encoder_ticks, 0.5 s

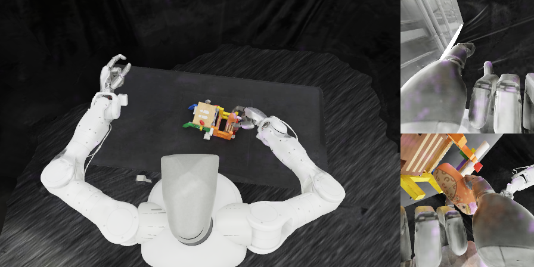R joints 43 -61 25 91 -74 2 5, 467 -172 151, -1 75 -66, -99 7 9, 33, tips -46 -76 199, -46 -120 200, -24 -78 98, -3 -82 92, 18 -87 80. L joints 82 -62 -6 80 -4 -18 24, 630 297 384, 60 -79 15, 80 57 -19, 32, tips -46 73 197, -45 113 197, -25 75 101, -5 78 96, 15 80 86. Camera 42 -27 1288, 30 1 -96, 2 -100 -1
2542,1359,2328,3087,1211,2070,2109,33,-46,-76,199,-46,-120,200,-24,-78,98,-3,-82,92,18,-87,80,2986,1339,1981,2958,2007,1840,2316,32,-46,73,197,-45,113,197,-25,75,101,-5,78,96,15,80,86

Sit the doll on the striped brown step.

2538,1373,2321,3065,1200,2066,2125,0,-46,-76,199,-46,-120,200,-24,-78,98,-3,-82,92,18,-87,80,2986,1339,1981,2958,2007,1840,2316,34,-46,73,197,-45,113,197,-25,75,101,-5,78,96,15,81,86
